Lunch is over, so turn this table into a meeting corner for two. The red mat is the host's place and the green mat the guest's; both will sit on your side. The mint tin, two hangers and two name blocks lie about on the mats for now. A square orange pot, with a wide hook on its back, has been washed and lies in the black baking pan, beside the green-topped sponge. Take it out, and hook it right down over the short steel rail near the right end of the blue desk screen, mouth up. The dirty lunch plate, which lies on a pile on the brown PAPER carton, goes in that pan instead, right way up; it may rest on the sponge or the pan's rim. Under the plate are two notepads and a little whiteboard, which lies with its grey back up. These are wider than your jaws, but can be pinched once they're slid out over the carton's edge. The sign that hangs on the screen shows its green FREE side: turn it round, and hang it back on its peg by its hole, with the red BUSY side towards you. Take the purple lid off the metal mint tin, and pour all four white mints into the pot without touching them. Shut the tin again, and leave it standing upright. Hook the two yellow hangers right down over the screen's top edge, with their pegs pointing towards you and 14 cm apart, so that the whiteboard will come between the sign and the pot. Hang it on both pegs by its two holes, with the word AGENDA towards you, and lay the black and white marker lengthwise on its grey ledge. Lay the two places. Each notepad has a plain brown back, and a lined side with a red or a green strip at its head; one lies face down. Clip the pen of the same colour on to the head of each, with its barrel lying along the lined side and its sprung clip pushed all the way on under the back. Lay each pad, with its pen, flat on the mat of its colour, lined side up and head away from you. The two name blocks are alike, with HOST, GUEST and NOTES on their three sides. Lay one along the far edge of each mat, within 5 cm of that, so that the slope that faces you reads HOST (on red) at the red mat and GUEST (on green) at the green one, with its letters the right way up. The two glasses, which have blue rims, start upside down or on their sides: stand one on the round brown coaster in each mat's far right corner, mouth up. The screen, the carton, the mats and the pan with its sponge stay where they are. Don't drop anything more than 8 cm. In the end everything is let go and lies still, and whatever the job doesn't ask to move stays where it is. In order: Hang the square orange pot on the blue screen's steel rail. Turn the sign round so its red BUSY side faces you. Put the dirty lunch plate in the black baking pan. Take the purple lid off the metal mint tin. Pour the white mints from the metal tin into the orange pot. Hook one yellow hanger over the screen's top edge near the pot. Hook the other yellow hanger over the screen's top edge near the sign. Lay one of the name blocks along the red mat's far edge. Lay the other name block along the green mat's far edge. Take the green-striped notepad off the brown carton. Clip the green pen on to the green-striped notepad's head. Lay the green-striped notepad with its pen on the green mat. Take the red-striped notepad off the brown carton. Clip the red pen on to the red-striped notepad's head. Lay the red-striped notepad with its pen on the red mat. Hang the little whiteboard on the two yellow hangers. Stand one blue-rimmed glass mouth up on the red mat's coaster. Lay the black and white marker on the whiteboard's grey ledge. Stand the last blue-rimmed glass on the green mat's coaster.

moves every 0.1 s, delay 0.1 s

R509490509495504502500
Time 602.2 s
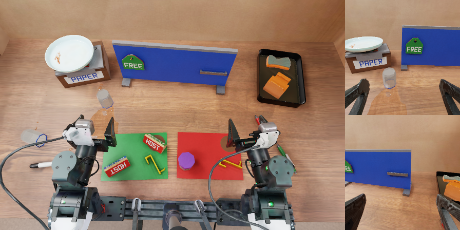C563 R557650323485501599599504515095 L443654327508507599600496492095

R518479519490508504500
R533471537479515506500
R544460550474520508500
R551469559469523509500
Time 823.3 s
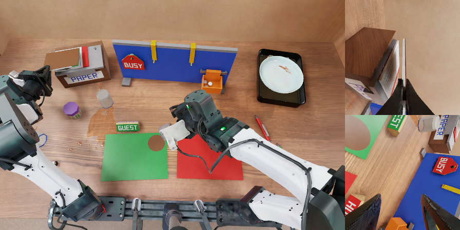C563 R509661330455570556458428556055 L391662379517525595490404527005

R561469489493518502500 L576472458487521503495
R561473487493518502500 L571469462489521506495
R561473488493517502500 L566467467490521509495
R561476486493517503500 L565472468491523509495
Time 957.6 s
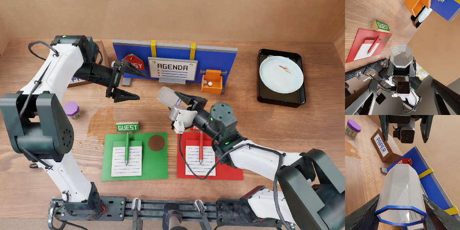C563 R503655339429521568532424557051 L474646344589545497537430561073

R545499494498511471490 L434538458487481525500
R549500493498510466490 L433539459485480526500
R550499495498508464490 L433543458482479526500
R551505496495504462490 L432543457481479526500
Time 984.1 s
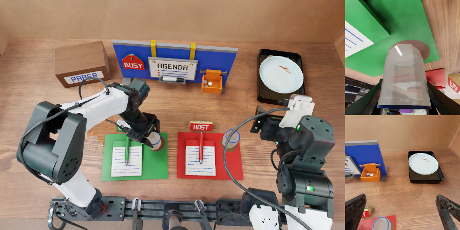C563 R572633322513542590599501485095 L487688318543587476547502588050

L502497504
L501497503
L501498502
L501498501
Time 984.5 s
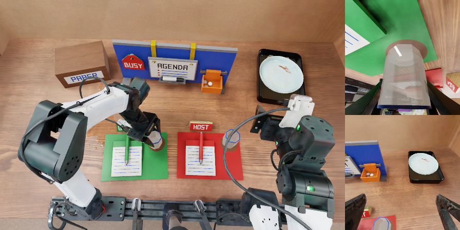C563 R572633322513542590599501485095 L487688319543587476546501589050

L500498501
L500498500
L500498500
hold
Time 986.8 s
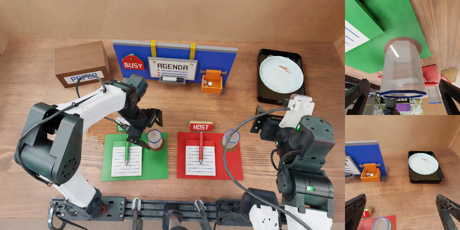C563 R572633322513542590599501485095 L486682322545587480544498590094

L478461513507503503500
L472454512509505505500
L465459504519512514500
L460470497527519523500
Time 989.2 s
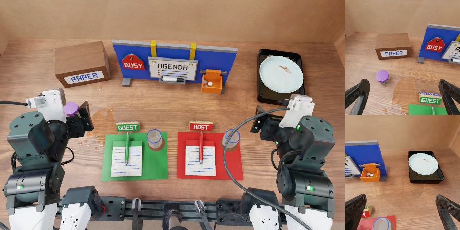C563 R572633322513542590599501485095 L431633325488540591599498513094

L499504502
L499503501
hold
hold
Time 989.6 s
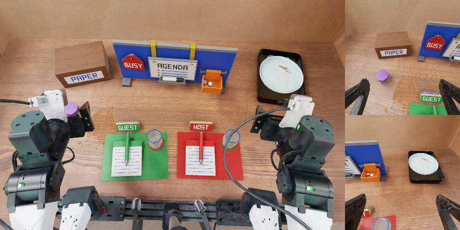C563 R572633322513542590599501485095 L431634326489541590599499513094

hold
hold
hold
hold
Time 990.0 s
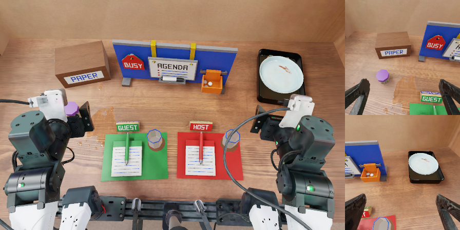C563 R572633322513542590599501485095 L431634325489541590599499513094

hold
hold
hold
hold
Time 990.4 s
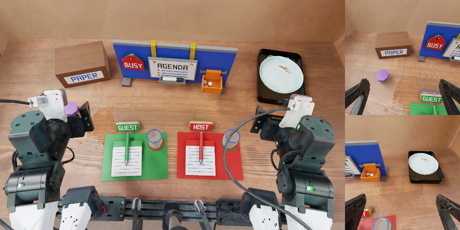C563 R572633322513542590599501485095 L431634325489541590599499513094

hold
hold
hold
hold
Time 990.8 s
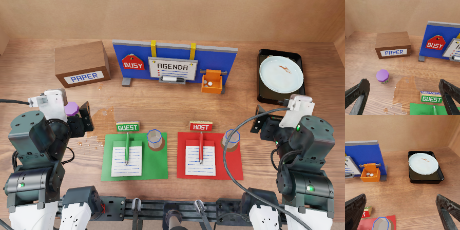C563 R572633322513542590599501485095 L431634325489541590599499513094

done
